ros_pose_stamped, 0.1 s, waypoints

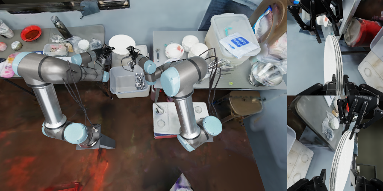R 610 86 166, 78 48 -40, 34 21 92, 55. L 635 212 167, 60 -68 -42, -27 32 -91, 18. Camera -142 7 1076, 38 -1 -92, -6 -100 -1
right_pose: {position: {x: 0.6098, y: 0.0856, z: 0.1657}, orientation: {x: 0.410, y: 0.730, z: 0.477, w: 0.268}}
right_gripper: {position: 0.0549}
left_pose: {position: {x: 0.6351, y: 0.2122, z: 0.1666}, orientation: {x: -0.298, y: 0.788, z: -0.504, w: 0.193}}
left_gripper: {position: 0.0175}

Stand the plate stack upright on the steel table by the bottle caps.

right_pose: {position: {x: 0.5945, y: 0.0761, z: 0.1737}, orientation: {x: 0.412, y: 0.729, z: 0.478, w: 0.267}}
right_gripper: {position: 0.0551}
left_pose: {position: {x: 0.6347, y: 0.2121, z: 0.1670}, orientation: {x: -0.297, y: 0.789, z: -0.503, w: 0.192}}
left_gripper: {position: 0.0000}
